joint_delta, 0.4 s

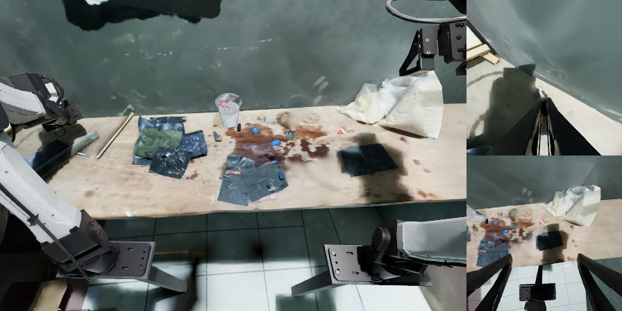R joints -13 76 99 -84 -6 -11, 274 -359 320, 49 -1 -87, -2 -100 0, 98. L joints 31 112 62 9 -3 -3, 427 580 59, 62 43 -66, 58 -82 1, 10. Camera -90 -9 559, 58 4 -81, 2 -100 -3

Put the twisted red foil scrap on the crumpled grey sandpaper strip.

L413297401268535602494
